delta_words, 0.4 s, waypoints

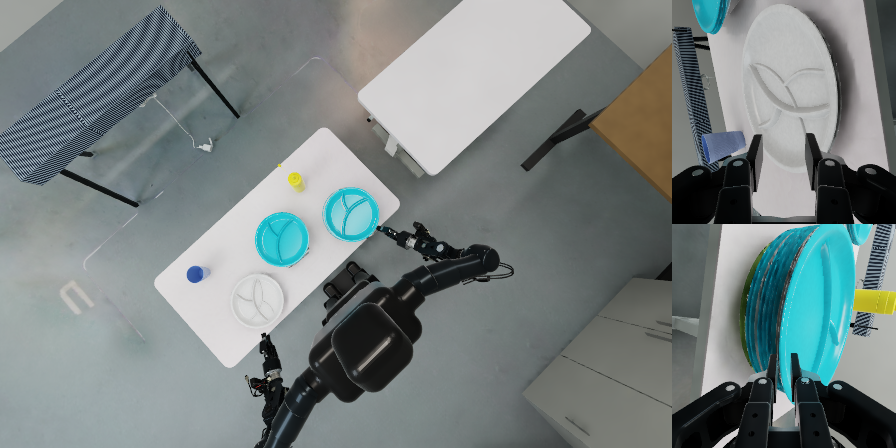R 203 1348 96, -72 57 40, -50 -82 28, 14. L -320 1338 -392, -35 58 74, 25 82 -52, 35. Camera 1461, 0 100 9, 100 0 0

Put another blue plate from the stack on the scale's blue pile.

R left 14 down 13 away 8 tipaway 0 close 3 L right 0 tipaway 0 open 1
